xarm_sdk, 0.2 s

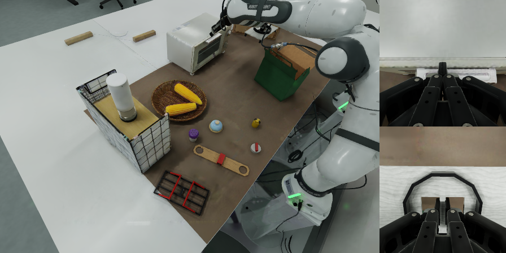R 634 -123 208, -1 1 -100, 2 -100 -1, 9. L 791 145 212, 55 3 -84, 5 -100 0, 0. Camera 241 956 716, 35 -45 -82, -73 -68 6
right.set_servo_cartesian([633.8, -123.0, 207.5, -179.6, 0.3, 1.4])
right.set_gripper_position(83)
left.set_servo_cartesian([791.3, 144.5, 212.2, -179.7, -33.1, 2.7])
left.set_gripper_position(0)

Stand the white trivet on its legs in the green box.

right.set_servo_cartesian([589.5, -111.0, 257.6, -179.9, 0.0, 13.7])
right.set_gripper_position(0)
left.set_servo_cartesian([791.5, 144.6, 212.3, -179.7, -33.1, 2.6])
